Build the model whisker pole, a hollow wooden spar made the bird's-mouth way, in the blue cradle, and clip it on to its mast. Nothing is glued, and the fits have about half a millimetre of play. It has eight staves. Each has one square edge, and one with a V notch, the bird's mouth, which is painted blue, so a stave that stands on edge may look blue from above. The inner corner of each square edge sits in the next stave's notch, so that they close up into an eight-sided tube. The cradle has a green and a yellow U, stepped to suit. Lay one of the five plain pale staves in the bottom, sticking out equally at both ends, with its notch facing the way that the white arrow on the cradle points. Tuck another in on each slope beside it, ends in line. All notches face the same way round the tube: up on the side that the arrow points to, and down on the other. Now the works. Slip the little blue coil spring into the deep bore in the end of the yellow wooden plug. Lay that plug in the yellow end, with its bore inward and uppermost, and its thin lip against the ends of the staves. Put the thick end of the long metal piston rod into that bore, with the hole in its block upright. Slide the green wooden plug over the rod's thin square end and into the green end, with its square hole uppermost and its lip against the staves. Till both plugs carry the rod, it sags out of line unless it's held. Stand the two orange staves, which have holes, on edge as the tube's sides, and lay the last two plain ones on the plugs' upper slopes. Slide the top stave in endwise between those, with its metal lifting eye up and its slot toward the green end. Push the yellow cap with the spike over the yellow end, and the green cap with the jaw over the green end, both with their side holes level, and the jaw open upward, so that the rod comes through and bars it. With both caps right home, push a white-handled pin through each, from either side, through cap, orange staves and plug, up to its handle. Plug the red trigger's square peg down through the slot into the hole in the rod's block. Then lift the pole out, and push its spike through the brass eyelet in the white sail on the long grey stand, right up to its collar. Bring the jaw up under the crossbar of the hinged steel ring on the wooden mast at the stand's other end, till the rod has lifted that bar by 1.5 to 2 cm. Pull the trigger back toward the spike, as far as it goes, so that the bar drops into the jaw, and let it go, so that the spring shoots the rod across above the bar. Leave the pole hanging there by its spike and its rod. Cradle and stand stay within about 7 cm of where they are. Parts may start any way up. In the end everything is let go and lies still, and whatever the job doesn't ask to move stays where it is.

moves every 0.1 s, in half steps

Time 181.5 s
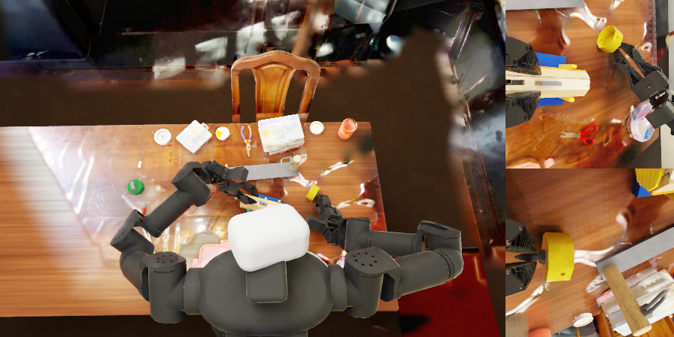C570 R565823334487561578536430561009e627719266 L497799323567570476476491403019e401749271

R504500498500500500492
R504500498500500500492
R504500498499500498492
hold
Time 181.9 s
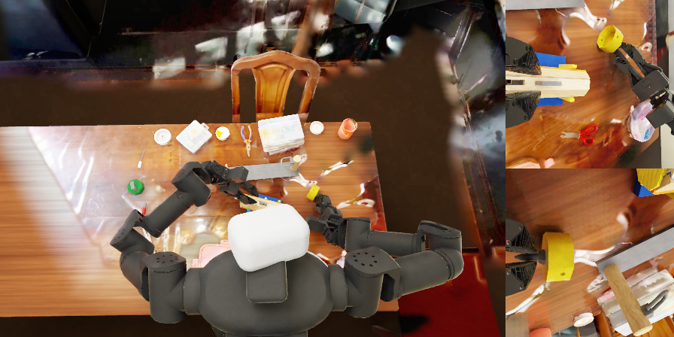C570 R566823335488561578536429561009e627719266 L497799323567570476476491403019e401749271

hold
hold
hold
R499496498 L486500502500500496500
R499490498 L470502507501500493500
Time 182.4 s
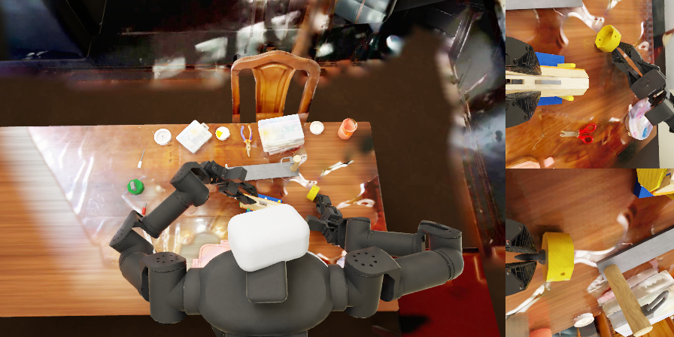C570 R566823334488562578536430562009e627718265 L495799323569569476475492404019e400749270

R497474497497498503492 L437514516503498488500
R496462495493498508492 L417518520504498480500
R487462491480494518492 L407540522503494483500
R476466485468490526492 L414552519504496485500
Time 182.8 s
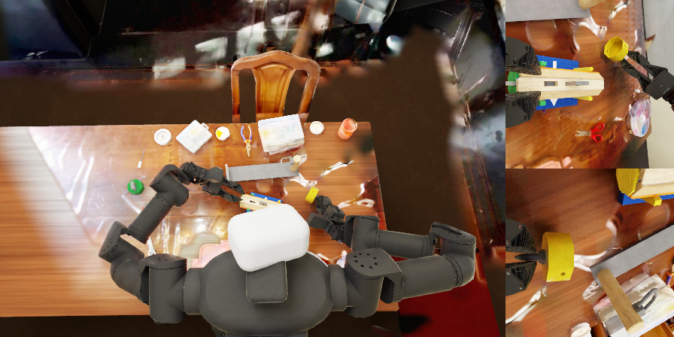C570 R563818330479570568539442572009e630711261 L481803326577560479474499403019e395747264

R474474481457488531492 L443558510502498490500
R469482479448486535492 L467562509
R474488481444488532492 L493546503e526522499
R477490484443490530492 L500532500e523520498
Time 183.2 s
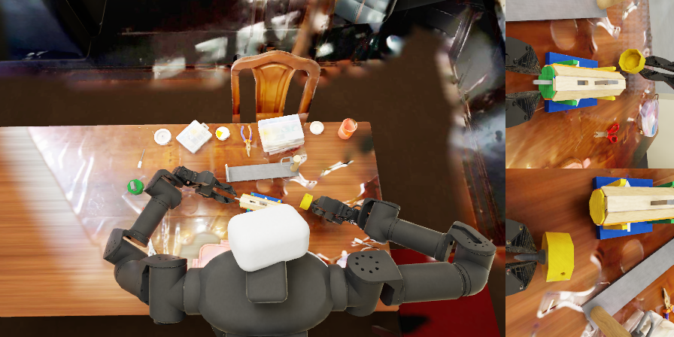C570 R556817322455583531540488591009e632704259 L474814327578559480475500403019e397750263

R470492483441490529492 L503512501
R468496484439488525492 L501504502
R468500482439488521492
R469502481438488517492e459560574
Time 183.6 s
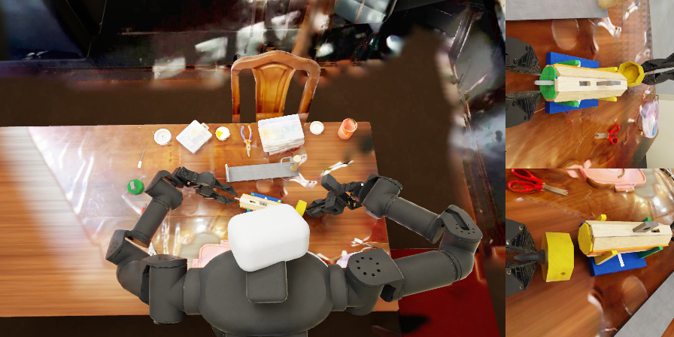C570 R549816314439578486529538588009e627710271 L474815327579558480475500403019e398751263

R469504481440486514492e451568575
R467506480444488512492
R477508484459492507492
R487508495473494503492
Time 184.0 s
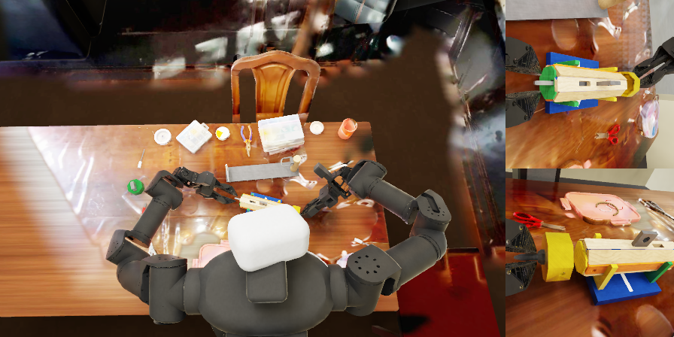C570 R544817310436563456518568571009e618721283 L475815328579558480475500403019e399751263

R497504497487498501492
R498504501
hold
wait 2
R495500502 L507502497499500498500
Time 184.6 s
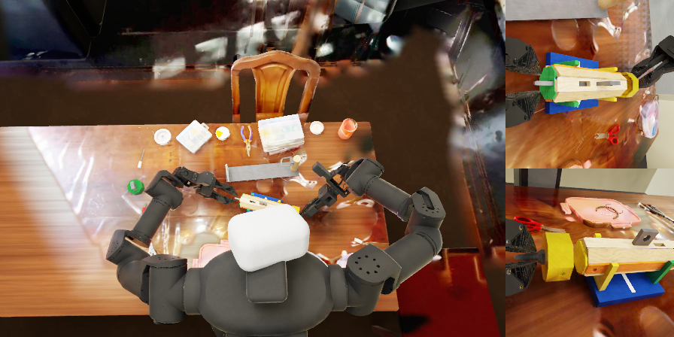C570 R543817310436561454518571569009e616722285 L475815328579558480475500403019e399751263

R488500503 L515504495
R483500506502500499492 L519506494
R479500507504500500492 L521508493
R483498506 L518504492
